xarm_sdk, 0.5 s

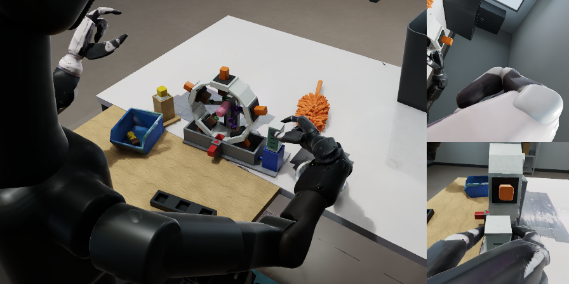R 570 -131 142, -7 97 -25, 100 7 2, 32, tips -14 87 168, -12 133 175, -20 98 121, -39 101 117, -57 106 111. L 412 208 403, 59 -79 17, 18 33 93, 42, tips 8 95 165, 7 156 177, 24 114 117, 31 107 108, 55 106 110. Camera -214 -485 834, 62 44 -65, 57 -82 -2
right.set_servo_cartesian([570.1, -130.8, 141.9, 175.0, -75.3, 99.0])
right.set_gripper_position(336)
right.move_thumb(-13.9, 87.3, 167.5)
right.move_index(-12.2, 133.4, 174.7)
right.move_middle(-20.1, 98.5, 121.2)
right.move_ring(-39.3, 100.6, 116.9)
right.move_little(-57.2, 106.4, 111.3)
left.set_servo_cartesian([411.7, 207.7, 403.5, 79.7, 19.9, 33.5])
left.set_gripper_position(440)
left.move_thumb(7.8, 94.7, 164.8)
left.move_index(6.5, 156.4, 176.6)
left.move_middle(24.0, 113.7, 116.9)
left.move_ring(30.9, 106.5, 108.3)
left.move_little(54.8, 106.0, 110.2)

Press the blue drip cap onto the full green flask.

right.set_servo_cartesian([571.7, -129.6, 127.6, 176.4, -74.8, 97.7])
right.set_gripper_position(0)
right.move_thumb(-13.8, 86.9, 167.7)
right.move_little(-57.1, 106.4, 111.2)
left.set_gripper_position(489)
left.move_thumb(7.9, 95.3, 164.7)
left.move_index(6.6, 155.6, 176.5)
left.move_little(54.8, 106.1, 110.0)
